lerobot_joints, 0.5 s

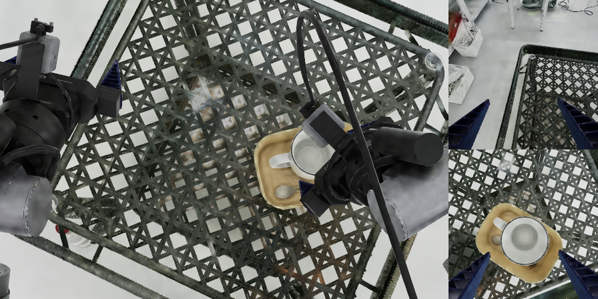R joints -16 -36 26 -106 -40 71 -106, 349 -153 108, 28 34 -90, 77 -64 0, 103. L joints 3 7 0 -119 14 53 97, 442 211 207, 81 -14 -57, -16 -99 2, 103. Camera 166 -16 1118, 18 2 -98, 9 -100 0
{"right_j1.pos": -16.2, "right_j2.pos": -36.1, "right_j3.pos": 26.1, "right_j4.pos": -106.4, "right_j5.pos": -40.0, "right_j6.pos": 70.9, "right_j7.pos": -105.7, "right_grip.pos": 100, "left_j1.pos": 3.1, "left_j2.pos": 7.2, "left_j3.pos": 0.4, "left_j4.pos": -119.2, "left_j5.pos": 13.9, "left_j6.pos": 53.4, "left_j7.pos": 96.8, "left_grip.pos": 100}

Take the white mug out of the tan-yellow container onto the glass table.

{"right_j1.pos": -19.0, "right_j2.pos": -31.0, "right_j3.pos": 29.0, "right_j4.pos": -94.7, "right_j5.pos": -37.5, "right_j6.pos": 64.7, "right_j7.pos": -108.9, "right_grip.pos": 96, "left_j1.pos": 3.1, "left_j2.pos": 7.2, "left_j3.pos": 0.4, "left_j4.pos": -119.2, "left_j5.pos": 13.9, "left_j6.pos": 53.4, "left_j7.pos": 96.8, "left_grip.pos": 100}
